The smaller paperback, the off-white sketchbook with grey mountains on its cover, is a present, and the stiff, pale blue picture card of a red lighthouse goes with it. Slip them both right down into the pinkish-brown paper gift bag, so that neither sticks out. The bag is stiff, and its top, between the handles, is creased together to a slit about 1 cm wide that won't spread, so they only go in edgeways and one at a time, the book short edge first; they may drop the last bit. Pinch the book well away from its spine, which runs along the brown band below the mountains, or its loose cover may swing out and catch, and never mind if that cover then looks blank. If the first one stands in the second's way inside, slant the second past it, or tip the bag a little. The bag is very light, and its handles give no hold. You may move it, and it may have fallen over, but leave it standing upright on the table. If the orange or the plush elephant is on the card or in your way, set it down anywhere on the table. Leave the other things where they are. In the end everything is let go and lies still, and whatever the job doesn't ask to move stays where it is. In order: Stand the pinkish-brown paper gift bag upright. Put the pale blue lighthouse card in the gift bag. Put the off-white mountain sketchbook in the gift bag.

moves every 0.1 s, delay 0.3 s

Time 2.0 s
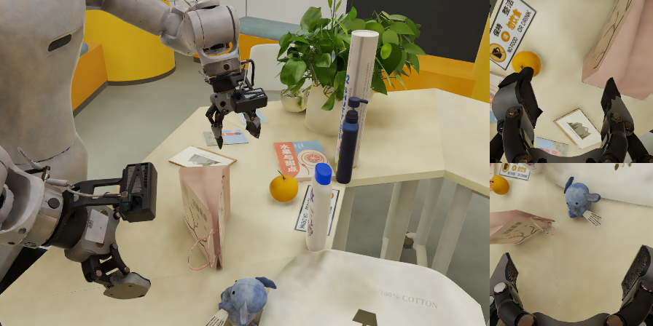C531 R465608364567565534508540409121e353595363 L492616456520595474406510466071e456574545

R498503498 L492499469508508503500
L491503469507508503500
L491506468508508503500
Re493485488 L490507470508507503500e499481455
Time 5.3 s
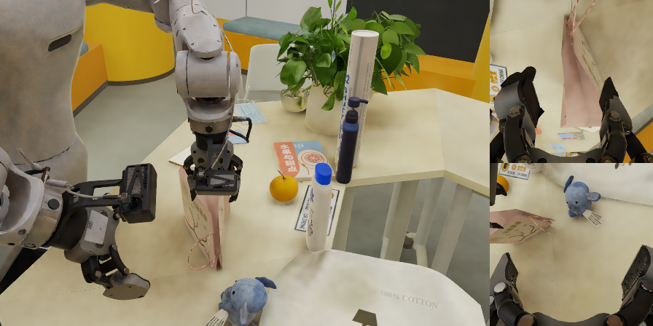C531 R465608364567565534508540409121e347585356 L481626420500600500400500500067e459547494

L499508501e499494497
L503507502
L501508501
L499508501
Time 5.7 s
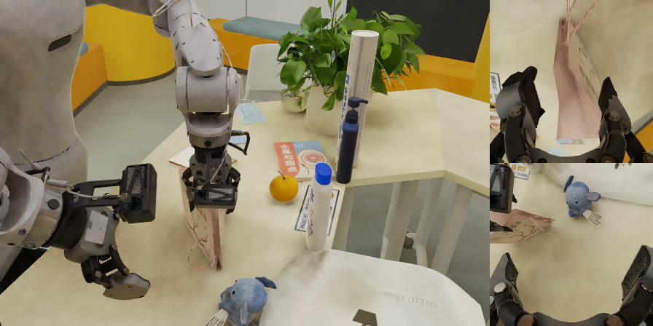C531 R465608364567565534508540409121e347585356 L480633421500600500400500499065e458549493

L499509501
L499509501
L499507501
L499503501500500501495
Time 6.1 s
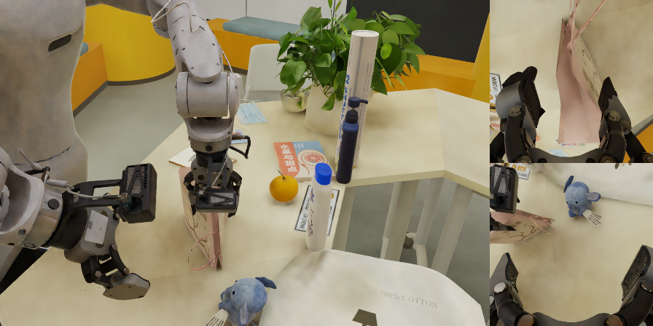C531 R465608364567565534507540409121e347585356 L480636421500600500400500499065e458549492

L500501500500500501495
L500501500500500500490
L498501500500500500490
L498501500500500500490
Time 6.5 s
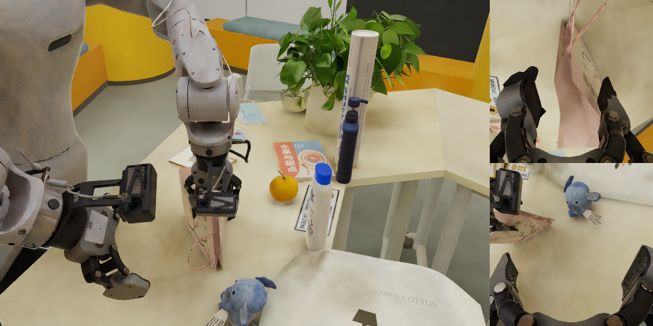C531 R465608364567565534507540409121e347585356 L480638421500600500400500500062e457550492

L500501501500500500490
L500501501500500500490
L500500500500500500490
L501500500500500500490
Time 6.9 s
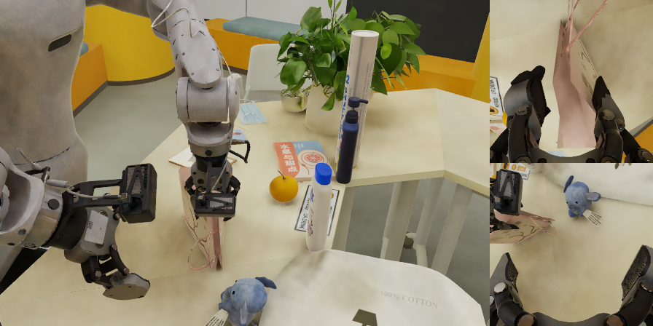C531 R465608364567565534507540409121e347585356 L480638421500600500400500500048e457550491

L500500500500500500490
L500500500500500500490
L500500500500500500495
L500500500500500500495
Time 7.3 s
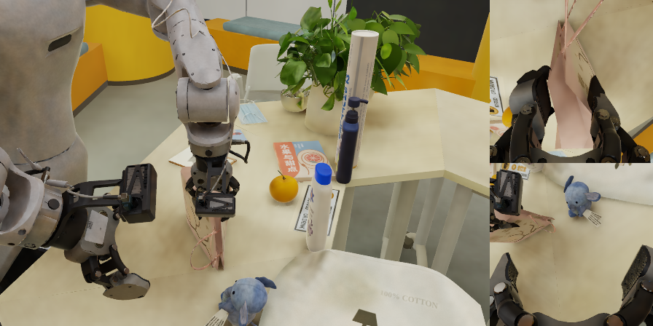C531 R465608364567565534507540409121e347585356 L480638421500600500400500500039e457550492

L500500500500500500495
L500500500500500500505
hold
hold
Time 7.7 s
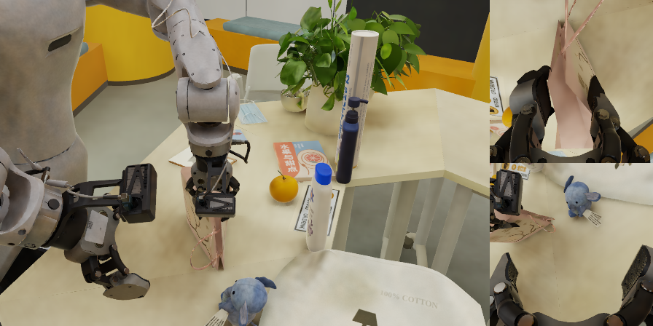C531 R465608364567565534507540409121e347585356 L480638421500600500400500500038e458550494

L502486508493501501500
L504472516485503502500
L507466521482504502500
L506469520482504501500
L505474520483503501500
L505477520483503502500
L505480520482504502500
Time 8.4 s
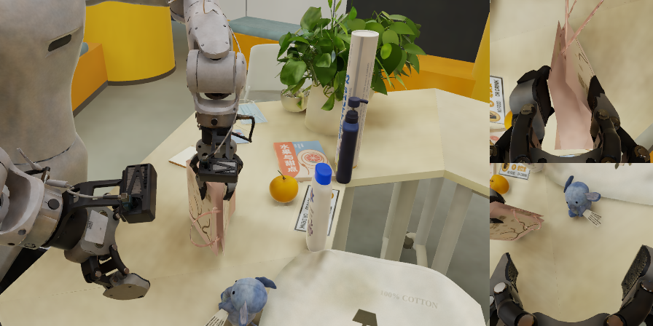C531 R465608364567565534507540409121e347585356 L481629427497598480400498504039e466545513

L505482521483504502500
L504486522483503502500e491512549
L504487520483503502500e488514545
L504491521483503503500
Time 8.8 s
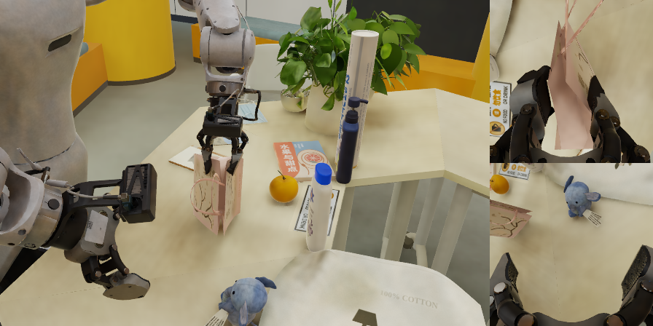C531 R465608364567565534507540409121e347585356 L483620435493589456401497511039e467544535

L505492520483503503500
L505495521483502503500
L505497521483502502500
L506501522483503502500
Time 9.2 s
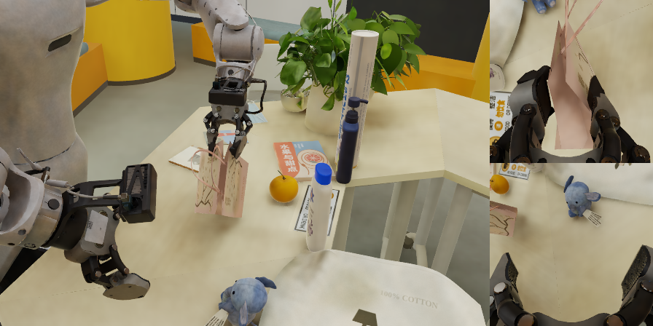C531 R465608364567565534507540409121e347585356 L485614442487575435402498518039e462548553

L507503522483503502500
L507505522484502503500
L506507522484502503500
L506510522484502503500
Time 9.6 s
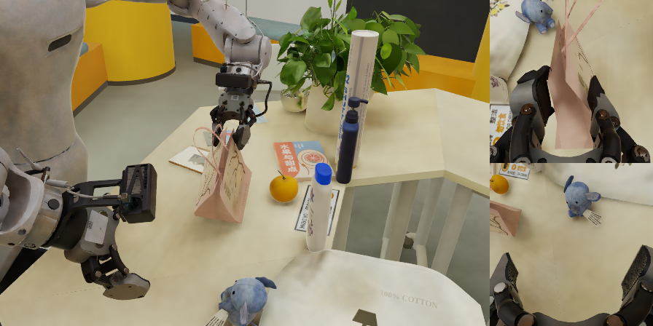C531 R465608364567565534507540409121e347585356 L486613450480555419403501524039e457553563

L506512522484502503500
L506513519484503502500
L505513516487502502500
L504512512490501502500e506508484
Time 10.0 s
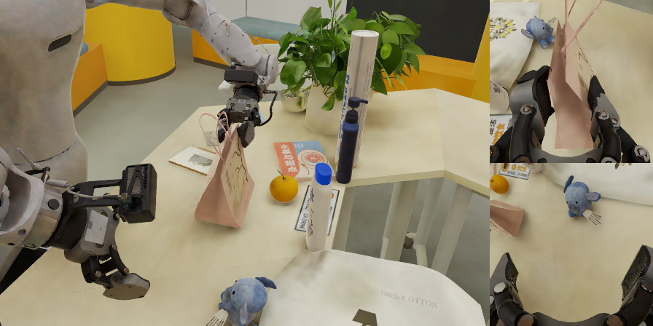C531 R465608364567565534507540409121e347585356 L488615459475532409404504528039e453560565

L503510509492501501500e507504484
L501510507495502501500
L502507505496501501500
L501507505496501500500
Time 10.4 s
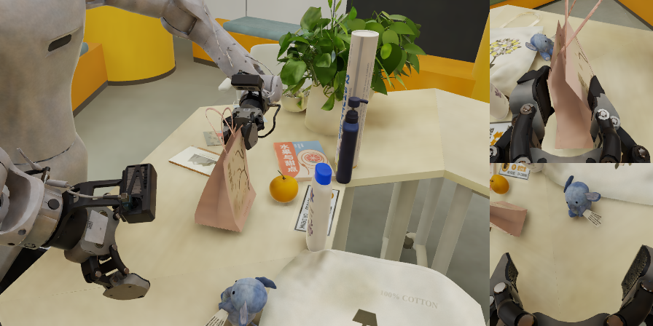C531 R465608364567565534507540409121e347585356 L490619466471513405405508530039e453566560

L501506505496501500500
L501506504496501501500
L501506504496501501500
L501505502
